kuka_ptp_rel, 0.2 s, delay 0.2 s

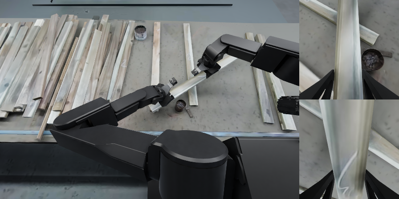R joints -74 8 89 -58 -53 69 71, 487 -24 111, 5 -10 -99, 85 53 -1, 49. L joints 36 -62 -70 112 55 -6 -29, 355 178 97, 38 -59 -71, -84 -54 0, 48. Camera -3 277 752, 45 1 -89, 1 -100 -1

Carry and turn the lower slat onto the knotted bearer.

R: PTP_REL {A1 -0.83, A2 0.16, A3 3.09, A4 -5.28, A5 -5.48, A6 -12.30, A7 2.91}
R: GRIP(5.6)
L: PTP_REL {A1 3.72, A2 0.50, A3 -0.24, A4 -8.39, A5 -2.45, A6 -13.79, A7 4.20}
L: GRIP(5.2)
